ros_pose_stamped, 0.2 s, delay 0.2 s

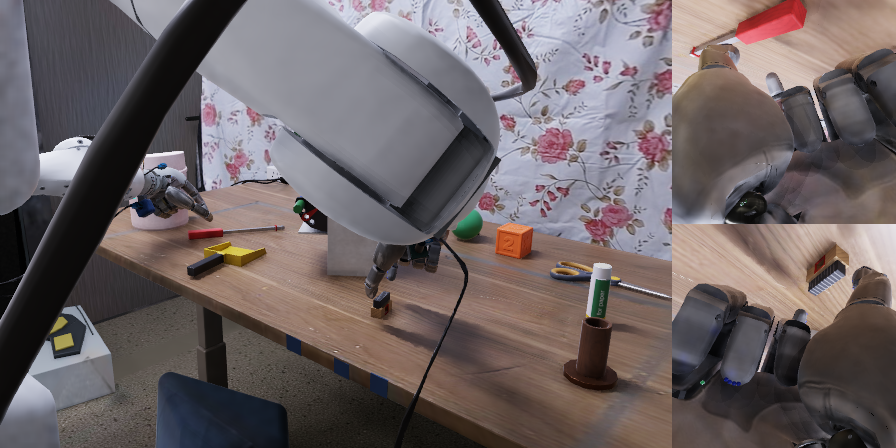R 430 -179 50, 1 18 -98, -98 -18 -4, 59, tips -64 -134 232, -62 -204 232, -25 -142 131, -7 -151 124, 12 -154 121. L 488 347 50, 53 -25 -81, 44 90 1, 34, tips -55 143 227, -55 187 227, -20 145 129, -1 149 123, 18 154 119. Camera -250 -674 394, 72 63 -28, 66 -75 0
right_pose: {position: {x: 0.4302, y: -0.1788, z: 0.0503}, orientation: {x: -0.765, y: 0.637, z: 0.054, w: 0.070}}
right_gripper: {position: 0.0592}
right_thumb: {thumb_x: -0.0642, thumb_y: -0.1341, thumb_z: 0.2318}
right_index: {index_x: -0.0619, index_y: -0.2036, index_z: 0.2317}
right_middle: {middle_x: -0.0255, middle_y: -0.1423, middle_z: 0.1308}
right_ring: {ring_x: -0.0070, ring_y: -0.1506, ring_z: 0.1237}
right_little: {little_x: 0.0123, little_y: -0.1544, little_z: 0.1208}
left_pose: {position: {x: 0.4876, y: 0.3466, z: 0.0495}, orientation: {x: 0.214, y: 0.927, z: -0.063, w: 0.301}}
left_gripper: {position: 0.0345}
left_thumb: {thumb_x: -0.0552, thumb_y: 0.1427, thumb_z: 0.2274}
left_index: {index_x: -0.0548, index_y: 0.1866, index_z: 0.2274}
left_middle: {middle_x: -0.0203, middle_y: 0.1454, middle_z: 0.1290}
left_ring: {ring_x: -0.0010, ring_y: 0.1487, ring_z: 0.1235}
left_little: {little_x: 0.0180, little_y: 0.1536, little_z: 0.1187}

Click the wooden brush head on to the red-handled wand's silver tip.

right_pose: {position: {x: 0.4318, y: -0.1778, z: 0.0097}, orientation: {x: -0.763, y: 0.639, z: 0.057, w: 0.071}}
right_gripper: {position: 0.0616}
right_thumb: {thumb_x: -0.0641, thumb_y: -0.1343, thumb_z: 0.2318}
right_index: {index_x: -0.0618, index_y: -0.2033, index_z: 0.2317}
right_middle: {middle_x: -0.0255, middle_y: -0.1424, middle_z: 0.1307}
left_pose: {position: {x: 0.5008, y: 0.3394, z: 0.0095}, orientation: {x: 0.193, y: 0.931, z: -0.059, w: 0.305}}
left_gripper: {position: 0.0364}
left_thumb: {thumb_x: -0.0552, thumb_y: 0.1428, thumb_z: 0.2273}
left_index: {index_x: -0.0545, index_y: 0.1857, index_z: 0.2272}
